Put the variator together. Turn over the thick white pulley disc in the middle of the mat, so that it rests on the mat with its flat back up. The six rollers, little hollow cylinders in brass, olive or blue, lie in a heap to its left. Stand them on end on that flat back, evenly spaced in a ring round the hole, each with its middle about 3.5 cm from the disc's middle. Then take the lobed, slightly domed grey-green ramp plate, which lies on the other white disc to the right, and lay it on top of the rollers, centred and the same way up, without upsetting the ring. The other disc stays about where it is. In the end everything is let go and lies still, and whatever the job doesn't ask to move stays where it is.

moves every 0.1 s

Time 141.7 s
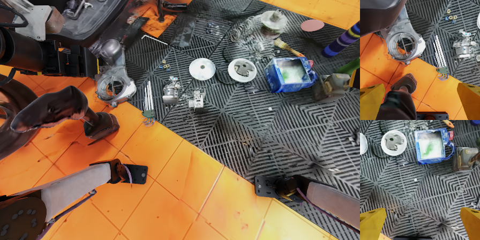C573 R609564291504589545600498496095 L432566306505590544600498493094

R481508520499497503500 L522507516502513498500
R462516541498495506500 L544515532503527497500
R447525558497493508494 L562524545504538495500
R446529567498495509494 L568528552506543494500
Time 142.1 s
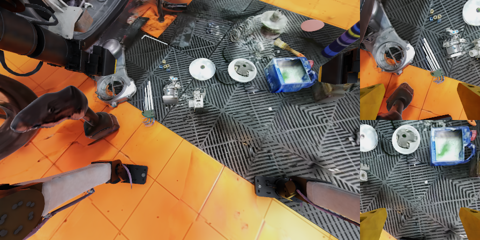C573 R598570299497592539600502504093 L442570312514590542596497474094

R450531566500497510479 L566532552508544493489
R452531565503498510482 L566533550510546492489
R451534563504497511469 L566539548510547492482
R449539562504496512478 L567543547510548491488
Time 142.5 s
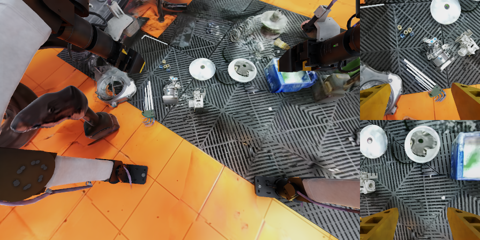C573 R583584317489594533599509509062 L461583327536588533577493436079

R448543562503495513467 L567545545511548491482
R447545562502494513478 L567542545511548490487
R446544562502494514468 L567536545513548489481
R445541562503493514479 L567534544513548488488
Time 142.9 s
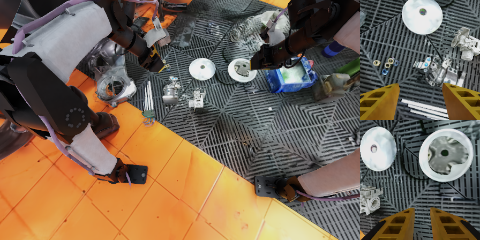C573 R567605336477593527597520515014 L482604344554583513535492407053

R448538556504494513480 L562536536511543489489
R452536551504495511492 L557538527507538490494
R458534542503496509500 L547538516503528492500
R463532538503497508500 L541536511500521494500
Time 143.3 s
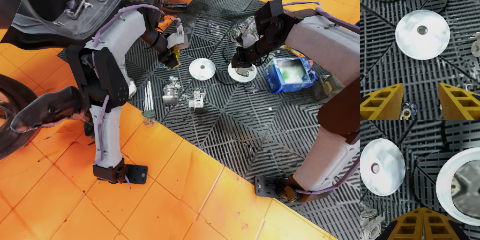C573 R556619349469592526595526519000 L497617357561579503504501400045

R471526529503499506500 L530530502498513495500
R477522522503499505500 L524525499497508496500
R484511515502500504500 L515514493496505496500
R488502512503500504500 L511504495497504496500
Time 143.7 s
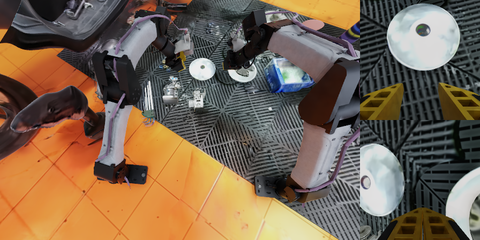C573 R550628355467591526594528520000 L503627359561579497495501400045

R490497509503500504500 L508500494497503496500
R491497506502499503500 L508499494497503496500
R492497505502499503500 L507501492496502496500
R492498505501499503500 L507501492496502496500
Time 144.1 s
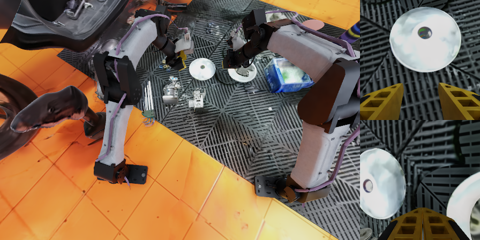C573 R550628356466590527594529520000 L504626360563578498494502400045

R493499504 L506502493496502497500
R494501502 L504503494497502498500
R497503500 L503503496
R499503499 L501500497
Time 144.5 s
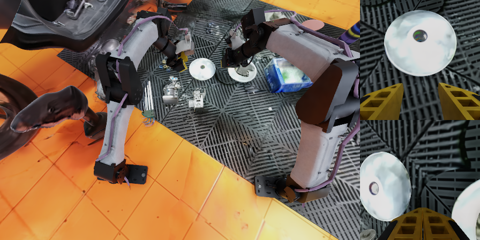C573 R548627357464589527593531521000 L506626358564576494492499400045

R500502500
hold
hold
hold
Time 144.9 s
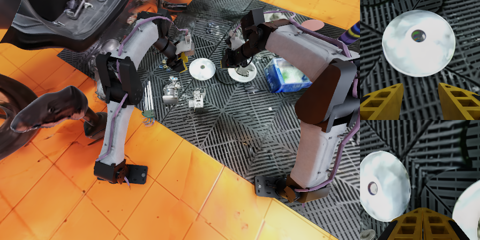C573 R548628357464589527593531521000 L506627358564576494492498400045

L500497501
L500496501
L500496502
L500496501
L500496501
R499509502 L501510502
R496518505 L503523503
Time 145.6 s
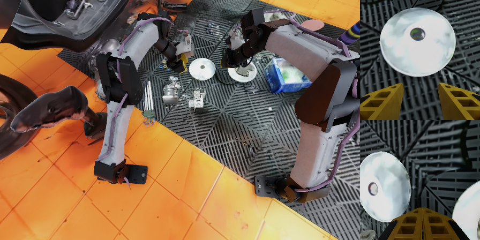C573 R548628357464589527593531521000 L506628357564576493492498400045

R495526505 L503532503
R495529503 L503531505
R496522502 L502527506503499500500
R498516500 L502522507503499500500
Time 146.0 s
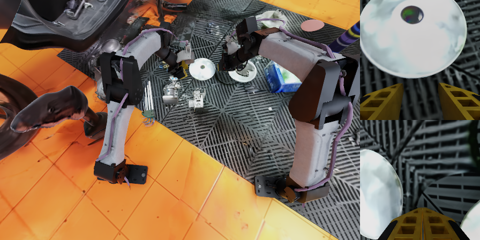C573 R546635358464589527593531521000 L506638356564576491491496400045

R499512499 L501514507503499501500
R499510498 L499514504
R499509497 L499509501499499503500
R498508496 L499504500499499503500
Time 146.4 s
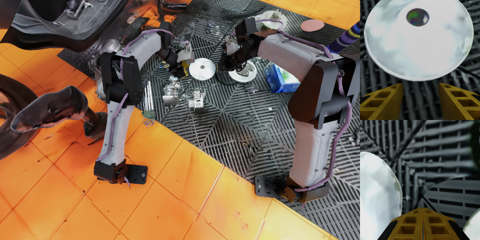C573 R546636359464589528593531521000 L507638358566575494491500400045

R497507496 L502502500499499503500
R496506496 L505500501499499503500
R495505497 L508500502499498503500
R495504498 L509502502499498502500
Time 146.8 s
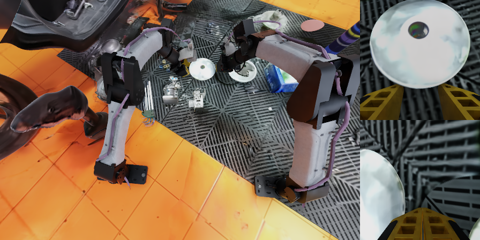C573 R544637358463589527593531521000 L509635358566575495490502400045

R496503499 L508509500498498503500
R496501499 L509510499498498502500
R496502498 L509509499498499502500
R496502498 L508510499
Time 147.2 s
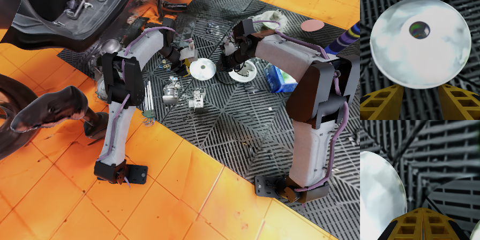C573 R544637359464589528593531520000 L509635358564576495492500400045

R496502497 L508509499
R496502497 L508509499
R496502497 L508509499
R496502497 L508509499
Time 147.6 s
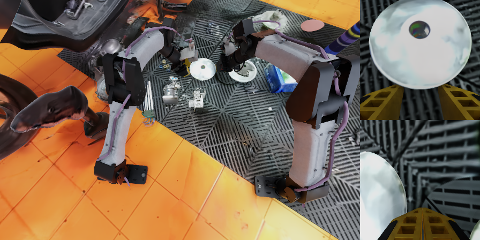C573 R544637359464589528593531520000 L509635358564577495492500400045

R496502497 L508508499
R496502497 L507505499
R496502497 L505501500
R496501497 L504499500
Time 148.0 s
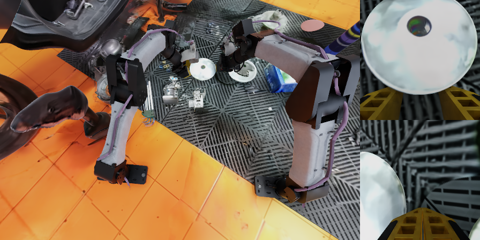C573 R545637359465589528593530520000 L510638357563578494492498400045

R496501497 L504499501
R496501497 L504499501
R496501497 L504499501
R496501497 L504499500
R496501497 L504499500
R496501498 L504499500
R496501498 L503499500
R497501498 L503499500
R497501498 L503499500
R497501498 L503499500
R497501498 L503499500
R497501498 L503499500
R497501498 L503499500
R497501498 L503499500
R497501498 L503499500
R495501498 L507495500
R493501497 L510491500
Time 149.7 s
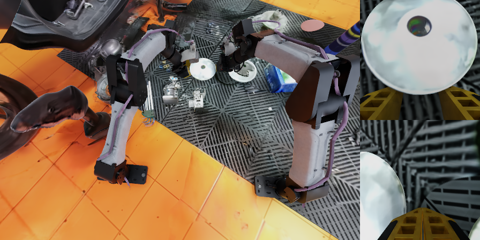C573 R545637359466590528593530520000 L510638358563578494492498400045

R493501498 L512485501501500497500
R494501498 L514479502501500496500
R493501499 L516471503500500489500
R493501499 L517465504500500483500
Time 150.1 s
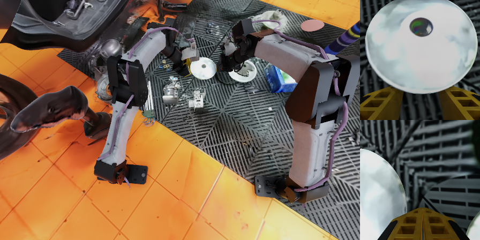C573 R545637359468590528594528518000 L511636359564577494493498400045

R492501500500498502500 L520463503499502476506
R491501501501498503500 L521461503499503471506
R491500501501497504500 L521465504499505469496
R491499502501497504500 L517472504498505469492
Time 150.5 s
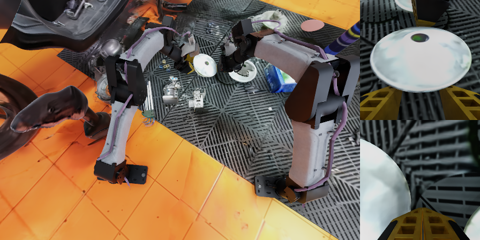C573 R546638358470591528595526517000 L515630360579561493492499400046

R492499502501497505500 L520474502498506469487
R492498503502497505500 L521479500497506471491
R494496504502497505500 L515486497496505476494
R506497507502500503500 L504492499494503480500
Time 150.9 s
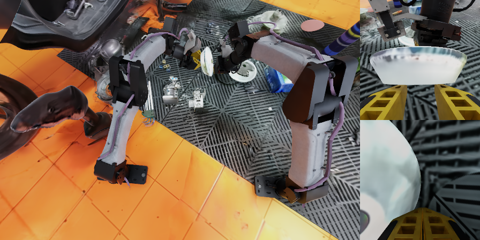C573 R542638357466591525593529520000 L524624360591539488486502401035

R510497509503501502500 L497493501495501487500
R510497510503501502500 L495489503498500491500
R510497509503501502500 L493489503499500495500
R510497510503501501500 L492492503
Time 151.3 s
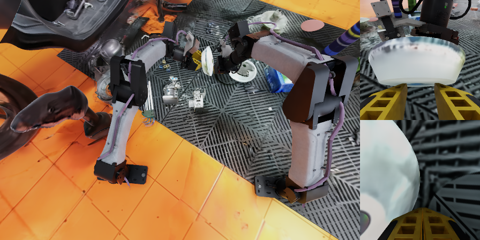C573 R542638357466591525593530520000 L525624360595528485484501401035

R510497510503501501500 L491492502
R510497510503501501500 L491493503
R510497510503501501500 L491494503
R509497510503501501500 L492495503
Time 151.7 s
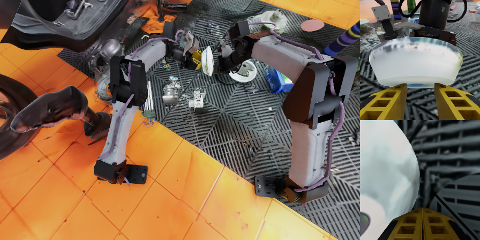C573 R542638357464590525592532521000 L525623360595526484484500401035

R509497509503502500500 L492495504
R509497508503502499500 L494496504
R509497505502502498500 L495497504
R507498503 L497499502
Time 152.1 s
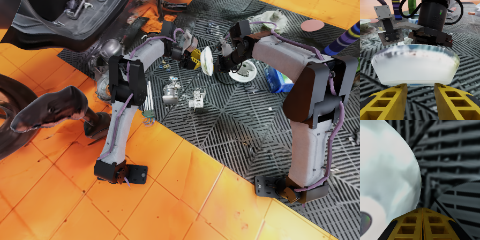C573 R541638358462589527592532523000 L523622360595526484484498401035

R507499501 L499499502
R506499500 L500499502
R505499500
R503499499 L500499502
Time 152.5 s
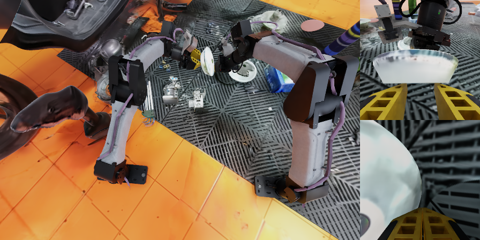C573 R543638359464589527593531522000 L523622360595526484484498401035

R502499499
R501498498 L500499502
R500498498
R500498498
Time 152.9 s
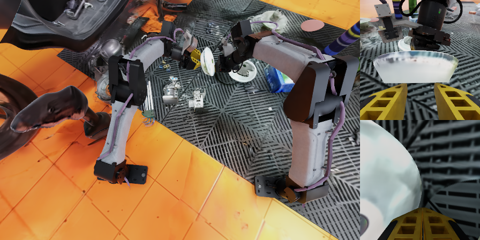C573 R543638359465589528593530521000 L523623360595526485485498401035

R500498498 L500498501
R499498499 L500498501
R499498499 L500498501
R499498499 L500497500
R499498499 L500497500
R504486492504501495514 L500498500
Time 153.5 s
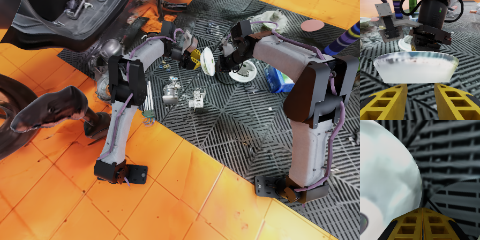C573 R543638359465589528593530521001 L523623360595527485485498401035

R508474486509502490506 L500498500
R504465480516504483507 L500497500
R493457482523505478500 L500498500
R483453487530505474512
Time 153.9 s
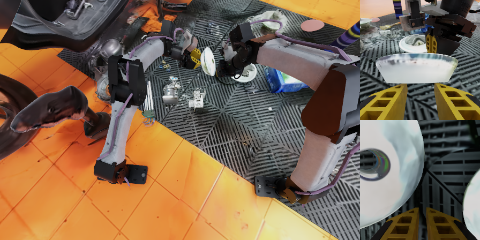C573 R544631348481592535597511523011 L523622361595527486485499401035

R480454489533507473509
R485460492533509472515
R491463494533512472511
R492470502532513473524
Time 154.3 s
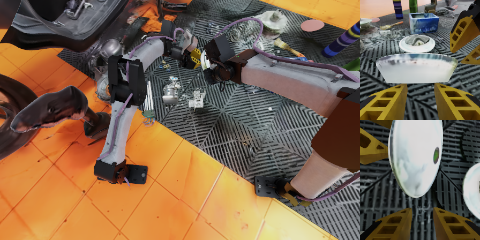C573 R535623341506581558595477523031 L523622361595527486485499401035

R491475507531513475519
R487484516530512477534
R484497522528512477525
R490504520521510483513
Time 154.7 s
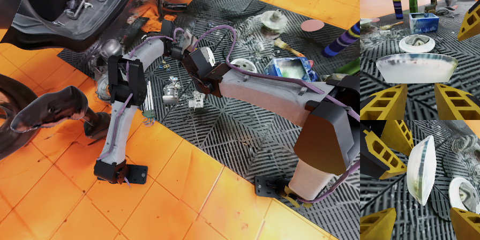C573 R529618342523563574588455510069 L523622361595527486485499401035

R498502514514508489500
R505493509510506495500
R503488509509505499500
R501491508507504500500
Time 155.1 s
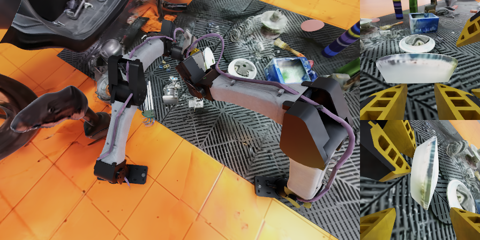C573 R527620344532555578584445504069 L523622361595527486485499401035

R500492507506503500500
R500495506505503500500
R500499504503502500500
R500503502
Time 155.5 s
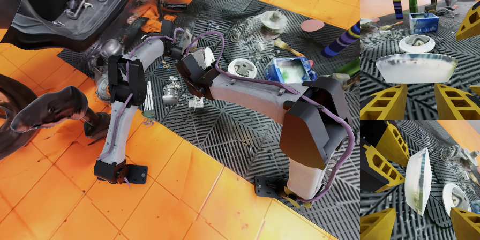C573 R528617346533550580584446499069 L523622361595527486485499401035

R500506500
R500505499
R500503499
hold
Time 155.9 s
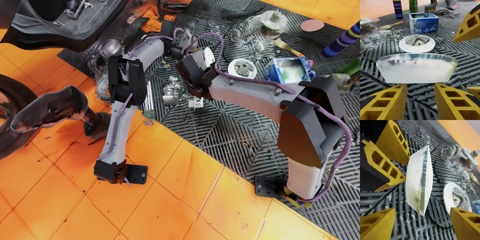C573 R528618346534550580583445499069 L523622361595527486485499401035

hold
R501506506497501502500
R502511512494503504500
R504515516494503504500
R507519514493502503500
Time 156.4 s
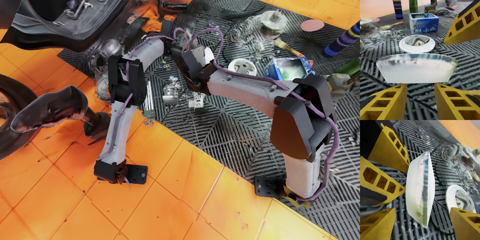C573 R528620351535552578585448496069 L523622361595527485485499401035

R506517506493500501500
R501512501494499500500
R498506498496498501500
R497504497497498501500
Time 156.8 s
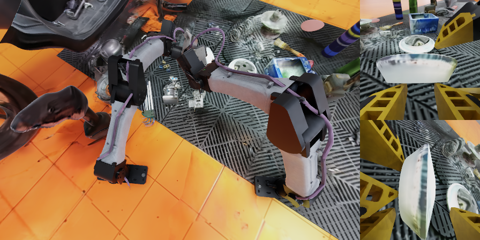C573 R530622352537554576585447496069 L523622361595527485485499401035

R497504497497498501500
R498504497497498501500
R498504497497498501500
R499502498
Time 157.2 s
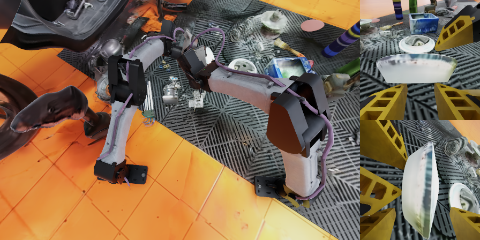C573 R530623352535555576585448498069 L523622361595527485485499401035

R500501498
hold
hold
hold
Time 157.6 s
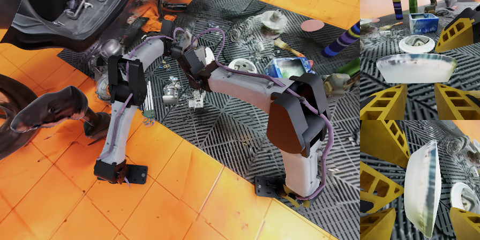C573 R529624352535556575586449499069 L523622361595527485485499401035

hold
hold
hold
R501498500
R500497500
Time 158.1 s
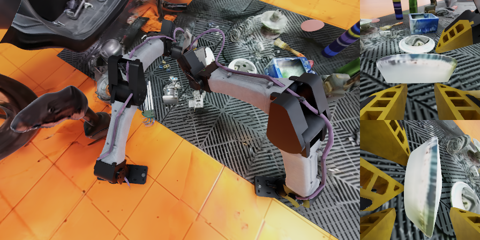C573 R530624351535557575586448499069 L523622361595527485485499401035

R500496501
R500497501
R500497501
R499497500
R499497500
R500497501
R500497501
R500497501
R501499503503499500460
R503500505505498500460
R504502507506497499476
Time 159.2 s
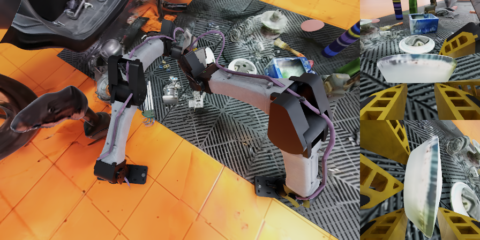C573 R530625351534555576585447500037 L523622361595526485485499401035

R502502509507497500490
R502502509506498500490
R501501508504498501490
R501499506503499501514
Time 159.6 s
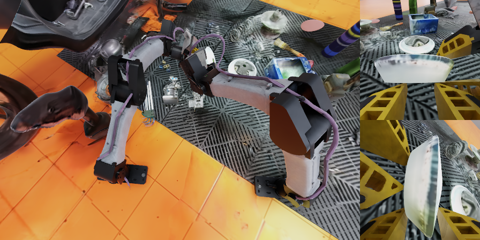C573 R530625352533551579584446499038 L523622361595526485485499401035

R500498505502499502509
R500498504501499502487
R500498503501499502479
R499498502501499501490
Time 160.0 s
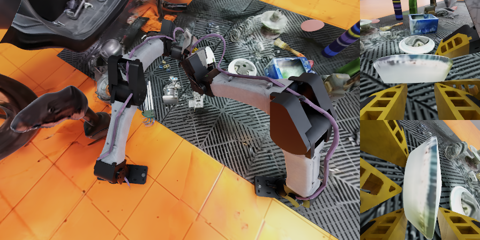C573 R531625353533551579584446499038 L523622361595526485485499401035

R499498502501500502490
R499498502501500502490
R499498502
R499498502
R499499502
R499499502
R499498502
R499499501
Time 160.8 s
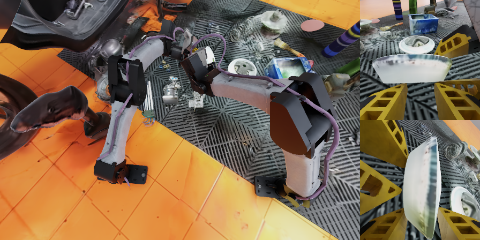C573 R531625353533551580585447499038 L523622361595526485485499401035

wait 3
L482496501497492506500
L463490503495483511500
R499485500499501507490 L452485503493474517500
R499472500498503514490 L448470512498469519500
